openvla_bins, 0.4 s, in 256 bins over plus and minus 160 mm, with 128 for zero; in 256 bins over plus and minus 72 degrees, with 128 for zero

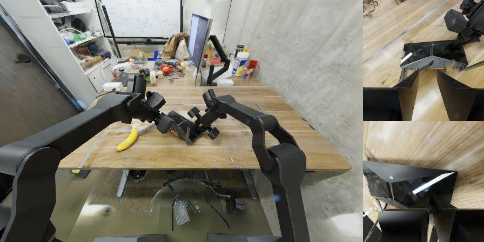R 84 44 646, -39 48 78, 67 73 -11, 0. L -90 -18 532, 38 10 92, 74 57 -36, 28. Camera 539, -1 -69 -72

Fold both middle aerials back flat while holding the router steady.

128 128 128 128 128 128 1 177 106 151 130 129 127 90
